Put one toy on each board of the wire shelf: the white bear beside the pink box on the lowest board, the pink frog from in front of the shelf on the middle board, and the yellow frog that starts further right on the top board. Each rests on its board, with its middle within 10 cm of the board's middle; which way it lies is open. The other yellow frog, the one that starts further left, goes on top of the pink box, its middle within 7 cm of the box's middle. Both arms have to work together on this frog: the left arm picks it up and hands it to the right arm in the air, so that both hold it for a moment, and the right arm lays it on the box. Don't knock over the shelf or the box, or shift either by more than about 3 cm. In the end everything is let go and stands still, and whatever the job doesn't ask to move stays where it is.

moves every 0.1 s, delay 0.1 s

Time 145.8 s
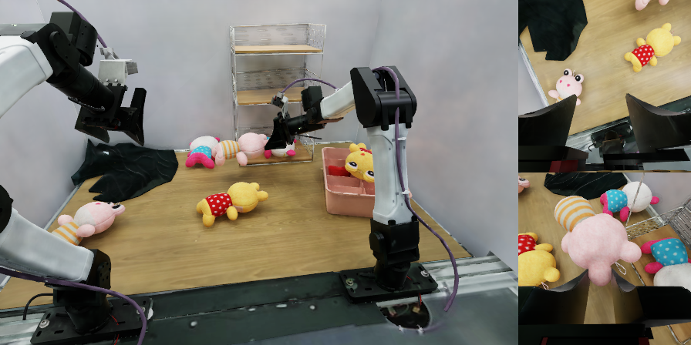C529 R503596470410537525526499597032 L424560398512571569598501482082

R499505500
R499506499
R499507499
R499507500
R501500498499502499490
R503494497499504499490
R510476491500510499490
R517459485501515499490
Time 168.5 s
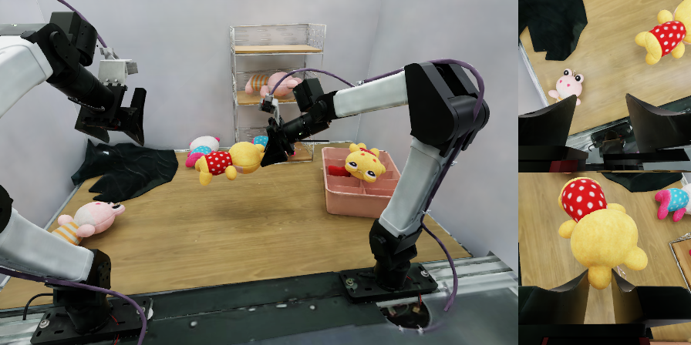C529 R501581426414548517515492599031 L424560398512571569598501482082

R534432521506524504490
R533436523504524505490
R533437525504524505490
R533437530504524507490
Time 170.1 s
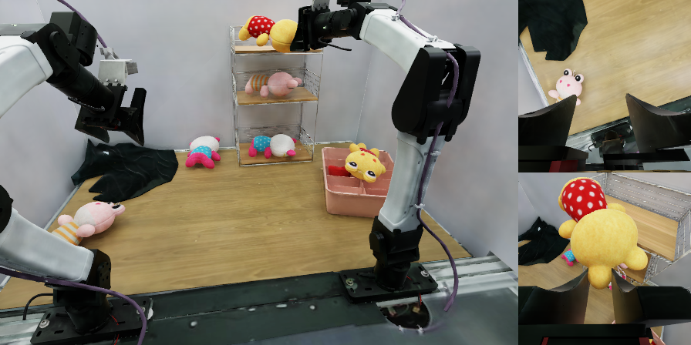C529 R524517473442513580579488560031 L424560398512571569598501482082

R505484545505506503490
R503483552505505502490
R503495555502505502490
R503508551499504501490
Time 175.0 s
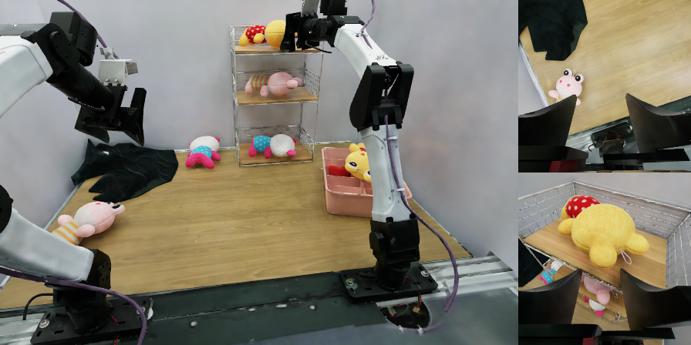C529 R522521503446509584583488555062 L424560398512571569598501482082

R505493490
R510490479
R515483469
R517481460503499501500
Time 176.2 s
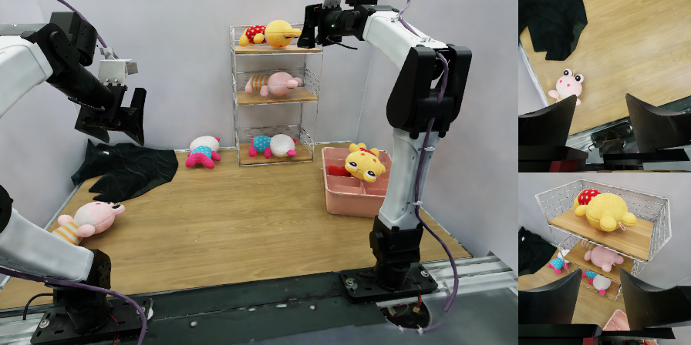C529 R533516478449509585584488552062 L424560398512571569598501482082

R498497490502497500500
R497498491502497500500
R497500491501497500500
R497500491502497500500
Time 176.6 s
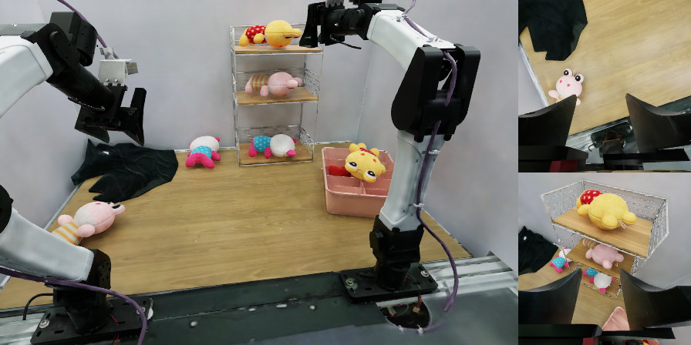C529 R534515475448509585584488552062 L424560398512571569598501482082

R498499491502497500500
R497499493502497500500
R496497497502497500500
R496498499502497500500
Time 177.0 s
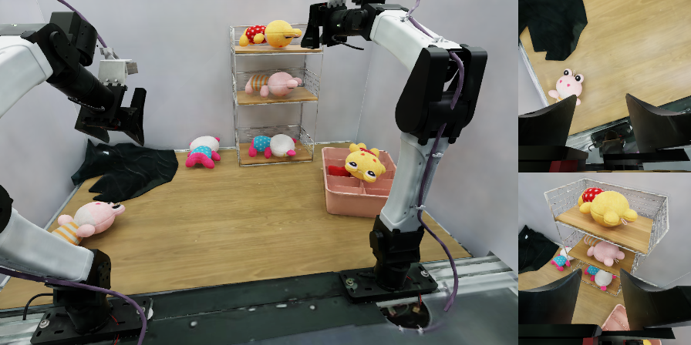C529 R535515473448509585584488553062 L424560398512571569598501482082

R495499501
R495500501
R495500501
R495500501
R495500501
R495500501
R496500501
R497501501
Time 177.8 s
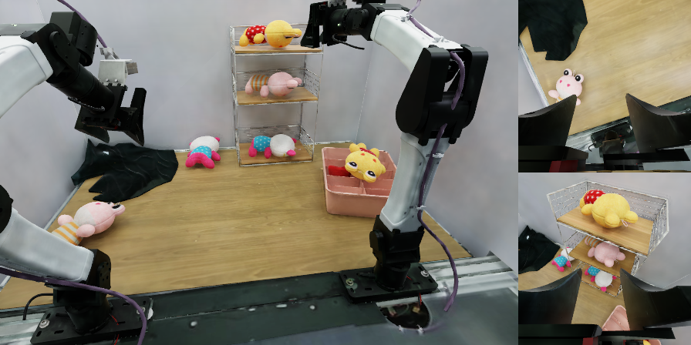C529 R534515473447508584583488554062 L424560398512571569598501482082

R498501501
R498501501
R499501501
R499501501
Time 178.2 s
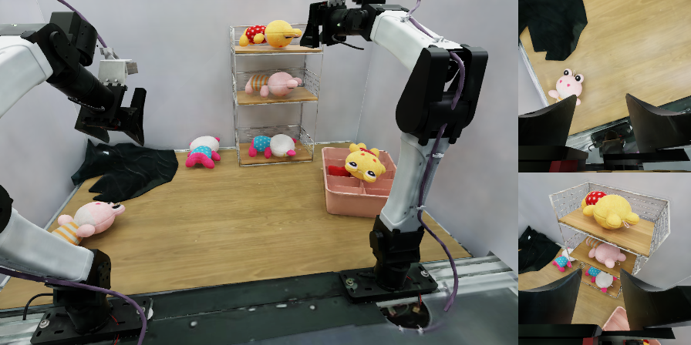C529 R534515473446508584583488554062 L424560398512571569598501482082

R499501501
hold
R499501501
R499501501
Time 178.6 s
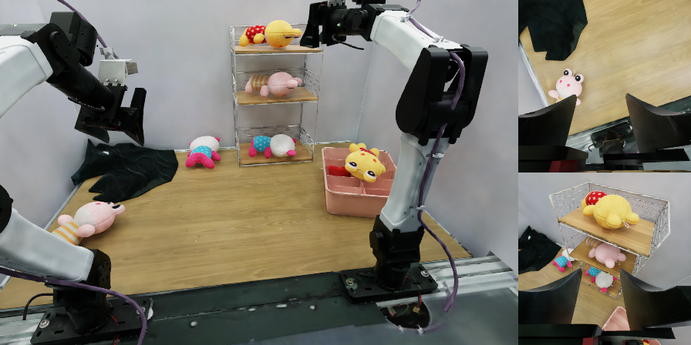C529 R534515473446508584583488554062 L424560398512571569598501482082

hold
hold
hold
hold
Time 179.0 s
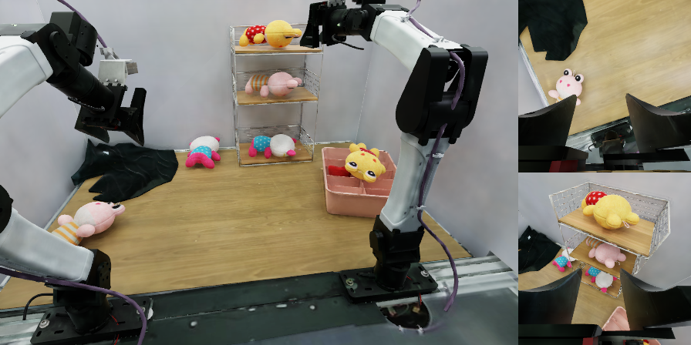C529 R534515473446508584583488554062 L424560398512571569598501482082

hold
hold
hold
hold
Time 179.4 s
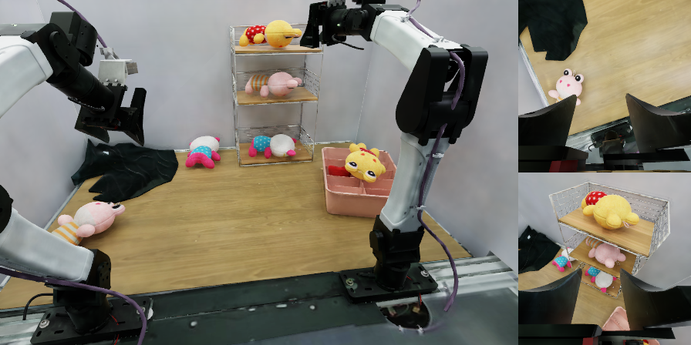C529 R534515473446508584583487554062 L424560398512571569598501482082

done
